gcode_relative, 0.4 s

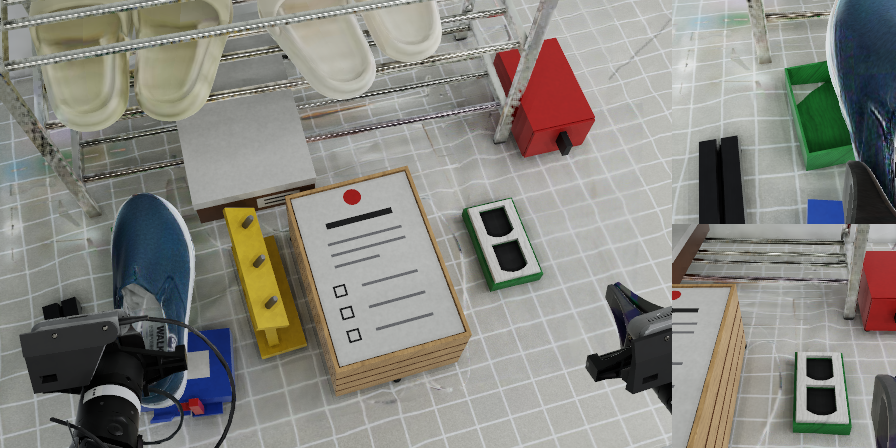R 221 -270 267, 92 7 -39, 8 -100 0, 0. L 321 258 215, 81 1 -58, -4 -100 -7, 12. Camera 19 79 997, 43 -10 -90, -22 -98 0

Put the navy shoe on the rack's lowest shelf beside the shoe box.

T1 G91 G1 X26.7 Y15.2 Z31.9 A-0.4 B1.7 C2.3 S0.0
T2 G91 G1 X22.2 Y24.0 Z-24.6 A0.1 B0.1 C1.8 S0.0
